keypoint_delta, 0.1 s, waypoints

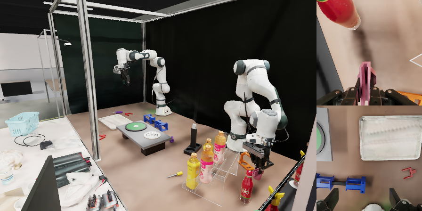R -328 306 1812, 10 99 12, -61 -3 79, 87. L 567 633 860, 0 100 0, -40 -1 92, 17. Camera 755, 0 28 96, 100 0 0

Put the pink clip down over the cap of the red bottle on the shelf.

R500500500497500504503500497 L490434502516501477497499506
